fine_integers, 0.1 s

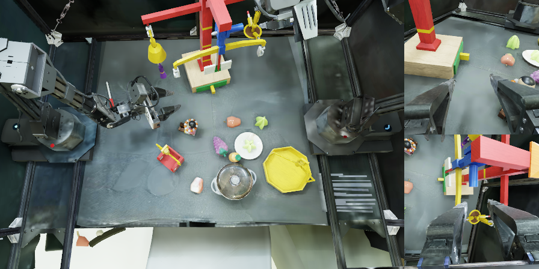R 136 -140 412, 29 56 -78, 83 26 50, 28. L 95 87 90, 38 -90 -21, -91 -41 10, 48. Camera -257 -3 828, 29 0 -96, -2 -100 0
13619,-14026,41248,-15739,-24391,-10285,2751,9482,8661,8986,17192,-10134,12923,4842

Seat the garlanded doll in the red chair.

13602,-14042,41240,-15726,-24405,-10273,2780,7341,7689,8487,15672,-11733,12029,4880
